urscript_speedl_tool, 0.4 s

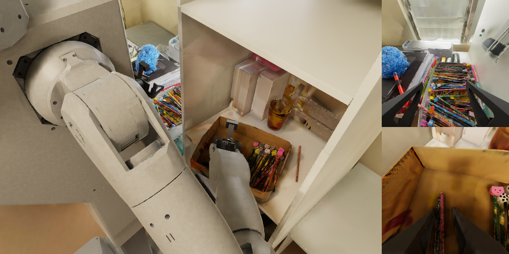R 143 825 656, 18 73 66, 95 4 -30, 39. L -162 736 951, 64 38 67, 72 3 -70, 89. Camera 1053, 0 73 68, 100 0 0

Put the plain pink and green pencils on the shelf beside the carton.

speedl(in_tool([0.004, -0.001, -0.001, 0.00, 0.02, 0.00]), a=5) # right
rq_move(255) # right
speedl(in_tool([0.000, 0.000, 0.000, 0.00, 0.00, 0.00]), a=5) # left
rq_move(2) # left
